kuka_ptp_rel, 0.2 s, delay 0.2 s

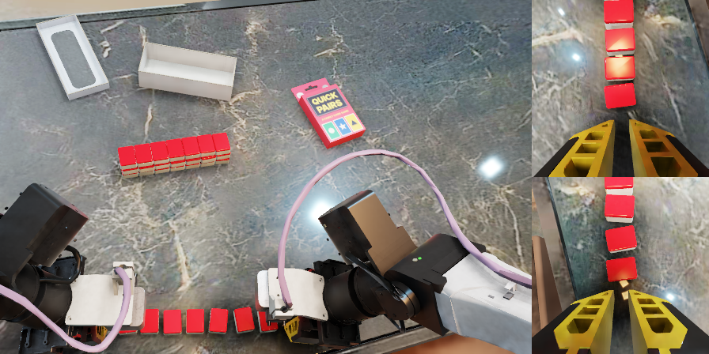R joints 32 74 26 -28 -22 -53, 151 -144 19, 0 45 -89, 100 -4 -1, 14. L joints -40 84 33 -22 22 49, 160 96 21, -3 -46 -89, -100 4 1, 14. Camera 3 15 693, 45 -18 -87, -9 -98 16

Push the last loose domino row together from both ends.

R: PTP_REL {A1 0.21, A2 0.07, A3 -0.10, A4 0.24, A5 0.06, A6 0.24}
R: GRIP(13.7)
L: PTP_REL {A1 -0.11, A2 0.02, A3 0.01, A4 0.01, A5 -0.04, A6 -0.13}
L: GRIP(13.7)
